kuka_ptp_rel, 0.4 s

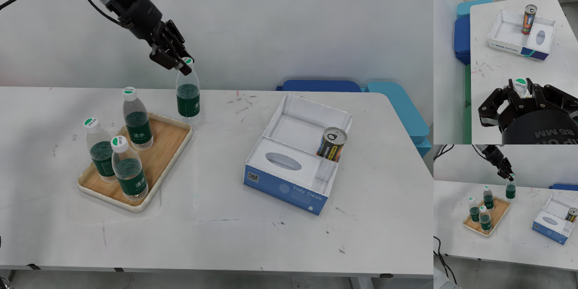R joints 32 49 189 -56 -57 -94 -47, 626 95 233, 20 -59 -78, -95 -30 -2, 33. Camera 93 -205 635, 61 26 -75, 39 -92 1

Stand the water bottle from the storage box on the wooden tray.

PTP_REL {A1 -0.11, A2 -5.69, A3 -1.54, A4 -3.53, A5 3.76, A6 -1.34, A7 -3.98}
GRIP(0.0)
